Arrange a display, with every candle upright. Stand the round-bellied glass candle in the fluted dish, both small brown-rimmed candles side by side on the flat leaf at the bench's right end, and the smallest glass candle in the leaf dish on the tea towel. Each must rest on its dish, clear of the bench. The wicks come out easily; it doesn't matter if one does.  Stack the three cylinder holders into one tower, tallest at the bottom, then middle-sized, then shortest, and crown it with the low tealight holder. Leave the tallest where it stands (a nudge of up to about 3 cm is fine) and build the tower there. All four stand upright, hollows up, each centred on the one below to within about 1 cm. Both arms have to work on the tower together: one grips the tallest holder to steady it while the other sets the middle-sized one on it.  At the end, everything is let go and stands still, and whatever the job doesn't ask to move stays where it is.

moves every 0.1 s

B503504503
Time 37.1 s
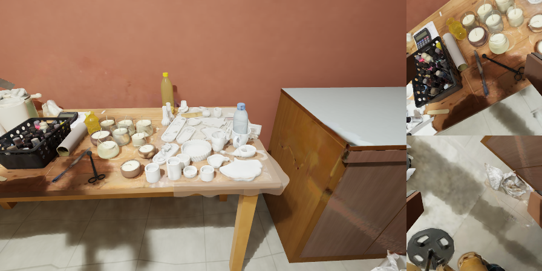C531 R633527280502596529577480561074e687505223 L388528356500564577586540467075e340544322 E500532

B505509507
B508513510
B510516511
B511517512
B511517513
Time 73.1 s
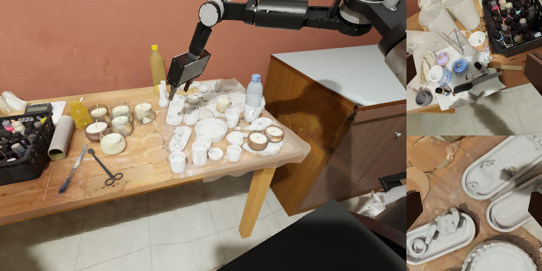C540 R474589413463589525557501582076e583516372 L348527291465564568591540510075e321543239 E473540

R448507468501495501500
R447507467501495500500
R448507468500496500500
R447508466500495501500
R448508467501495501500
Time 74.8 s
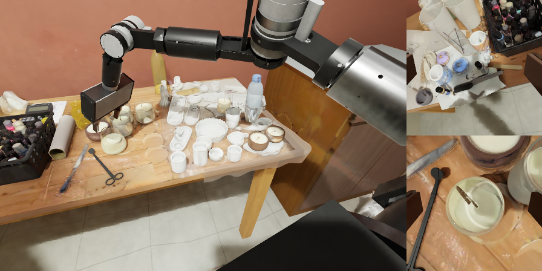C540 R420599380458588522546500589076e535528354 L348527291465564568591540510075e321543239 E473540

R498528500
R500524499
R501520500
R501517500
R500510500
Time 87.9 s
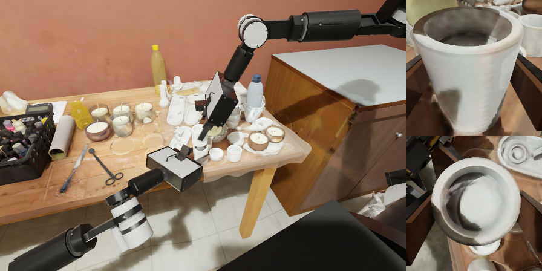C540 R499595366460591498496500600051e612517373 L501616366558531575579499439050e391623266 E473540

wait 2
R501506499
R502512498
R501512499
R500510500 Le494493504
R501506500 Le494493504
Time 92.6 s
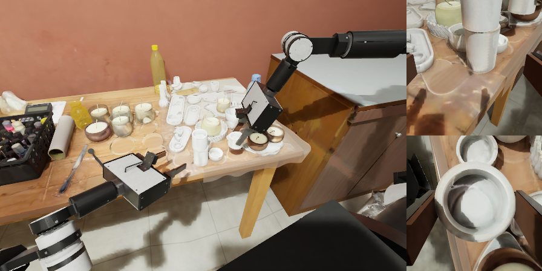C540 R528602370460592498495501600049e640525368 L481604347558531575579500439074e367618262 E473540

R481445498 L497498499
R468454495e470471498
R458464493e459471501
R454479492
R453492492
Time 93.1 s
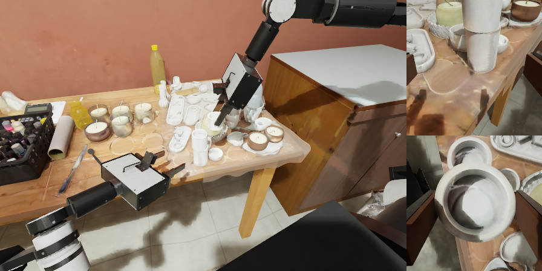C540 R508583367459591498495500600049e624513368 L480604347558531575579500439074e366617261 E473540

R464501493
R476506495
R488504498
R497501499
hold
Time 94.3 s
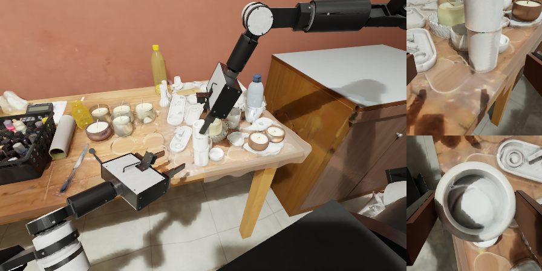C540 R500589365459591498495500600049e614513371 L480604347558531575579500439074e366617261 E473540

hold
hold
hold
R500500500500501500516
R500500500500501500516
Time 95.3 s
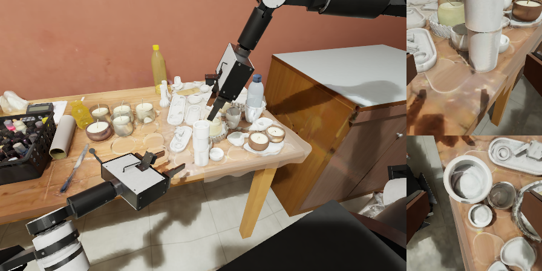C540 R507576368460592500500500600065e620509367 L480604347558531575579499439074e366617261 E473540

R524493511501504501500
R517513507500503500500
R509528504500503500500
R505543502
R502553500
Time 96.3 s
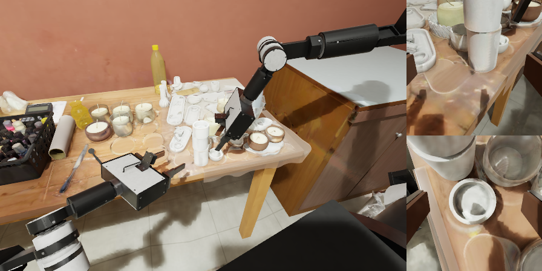C540 R513610371459591502505500600065e625521372 L480604347558531575579499439074e366617261 E473540

R501503500
hold
hold
R499512499
R498524497
R500525497
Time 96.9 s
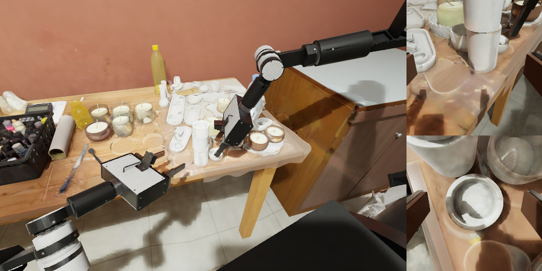C540 R513616370459591502505500600065e624523374 L480604347558531575579499439074e366617261 E473540

R500521499
R500518500
R501516500
R501508500
R500501499
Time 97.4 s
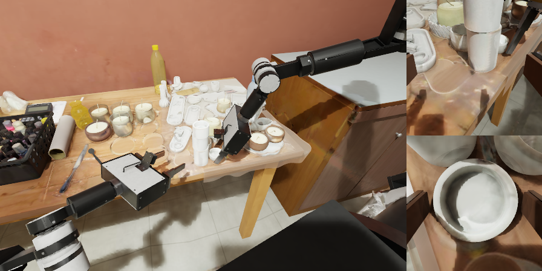C540 R513624370459591502505500600065e622526376 L480604347558531575579499439074e366617261 E473540

hold
hold
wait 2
R500500500500499500460
R500500500500499500460
R500500500500500500460
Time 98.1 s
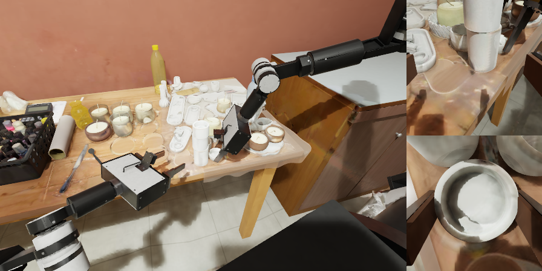C540 R513624370459591502504500600050e622526375 L480604347558531575579499439074e366617261 E473540

R500500500500500500460
R500500501500500500460
R509491504
R518482506
R513466505
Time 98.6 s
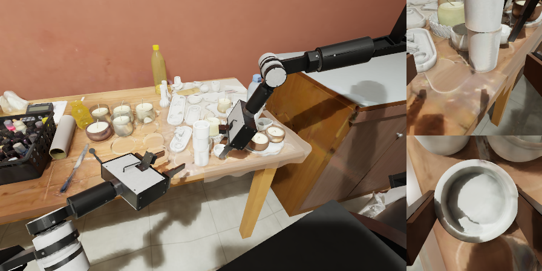C540 R517618371460592502504500600050e627524373 L480604347558531575579499439074e366617261 E473540

R506454504
R500445502
R495440500
R487441497
R482444494
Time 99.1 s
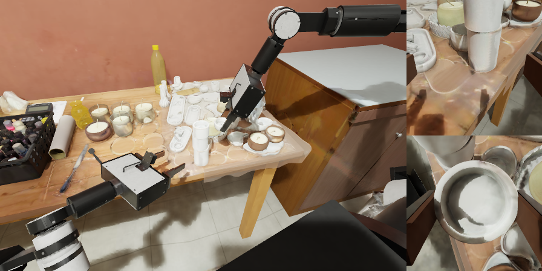C540 R515588371460592502504500600050e628514367 L480604347558531575579499439074e366617261 E473540

R472459490
R465475487
R470489488
R475498491
R487500495
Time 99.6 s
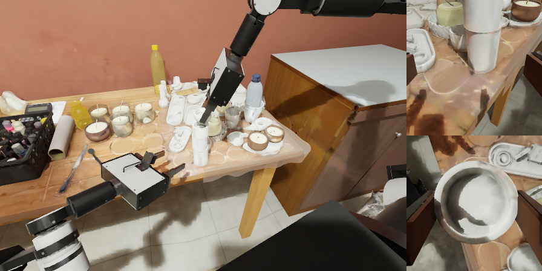C541 R500579365459591502504500600050e615507367 L480604347558531575579499439074e366617261 E473540

R498500499
hold
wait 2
R499506500
R499512500
R500512499
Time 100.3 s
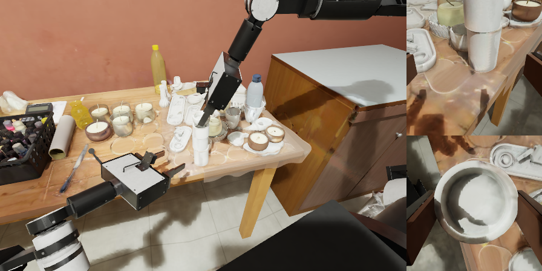C541 R500582365459591502504500600050e614508367 L480604347558531575579499439074e366617261 E473540

R500510499
R500505500
hold
hold
hold
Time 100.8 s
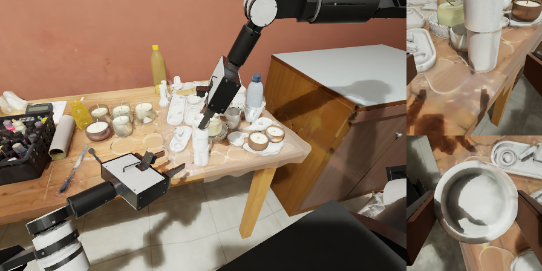C541 R500584365459591502504500600050e614508368 L480604347558531575579499439074e366617261 E473540

R500500500500499500517
R500500500500499500517
R502487500500500500510
R503473500
R511465500
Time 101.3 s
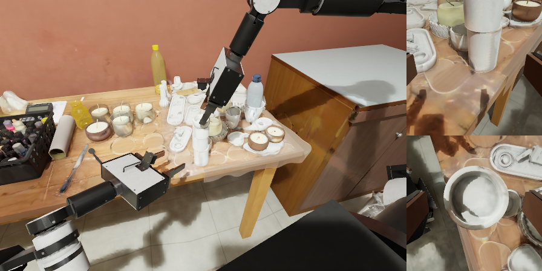C541 R502577365460592501504500600067e616507366 L480604347558531575579499439074e366617261 E473540

R521460499
R530466499
R537472499
R532482500
R525489499
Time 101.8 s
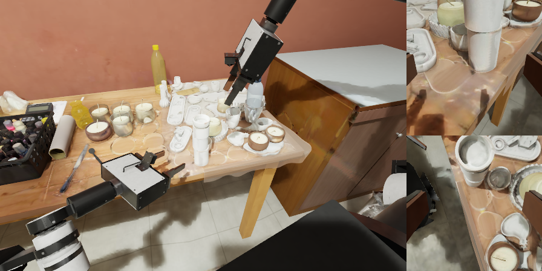C541 R518562365460591502504500600067e630505360 L480604347558531575579499439074e366617261 E473540

R513495499
R503498500
hold
hold
hold
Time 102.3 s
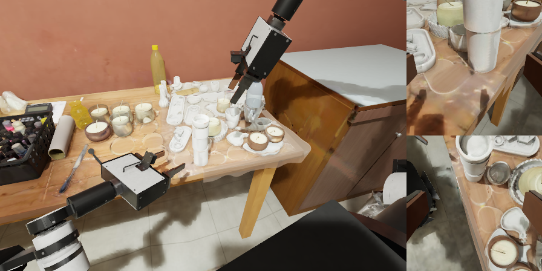C541 R520562364459591502504500600067e633505359 L480604347558531575579499439074e366617261 E473540

hold
hold
hold
hold
hold
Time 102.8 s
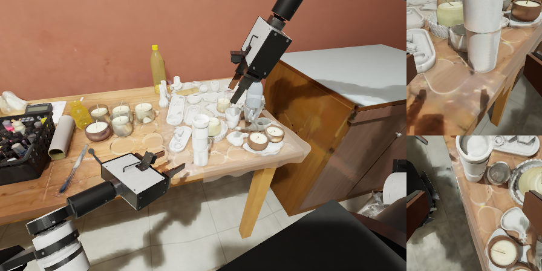C541 R520562364459591502504500600067e633505359 L480604347558531575579499439074e366617261 E473540

hold
hold
hold
hold
hold
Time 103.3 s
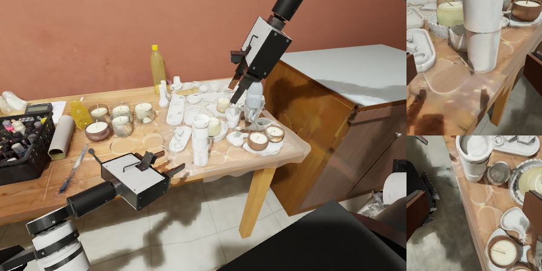C541 R520562364459591502504500600067e633505359 L480604347558531575579499439074e366617261 E473540

done
